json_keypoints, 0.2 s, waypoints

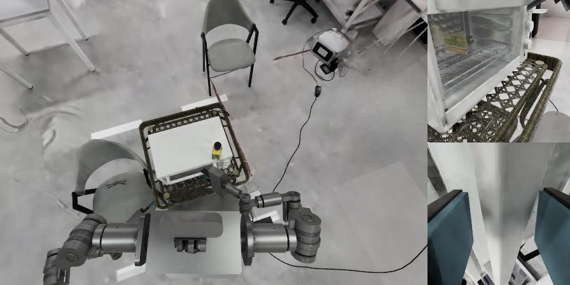R 295 -16 269, 50 69 -52, -57 -19 -80, 33. L 108 231 224, 76 -64 -6, -65 -76 -2, 82. Camera 59 -47 1412, 34 -1 -94, 0 -100 2
{"right": {"points": [234.5, -98.7, 331.0, 310.0, -10.8, 289.8, 279.8, -20.9, 247.3]}, "left": {"points": [16.4, 308.2, 231.5, 74.9, 192.0, 223.5, 140.9, 269.8, 225.1]}}

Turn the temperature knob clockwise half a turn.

{"right": {"points": [221.5, -109.5, 329.7, 302.3, -20.0, 299.8, 269.7, -31.2, 246.2]}, "left": {"points": [16.5, 308.2, 231.5, 75.0, 192.0, 223.5, 141.0, 269.8, 225.1]}}
